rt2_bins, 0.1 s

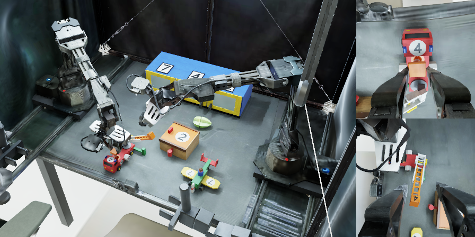R -184 4 240, 5 63 -78, 100 3 8, 42. L -232 113 80, 0 0 -100, 6 100 0, 25. Camera -963 -468 1076, 67 30 -68, 41 -91 0

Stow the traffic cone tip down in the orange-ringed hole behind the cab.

0 128 128 128 128 128 128 95 128 128 128 128 128 128 255
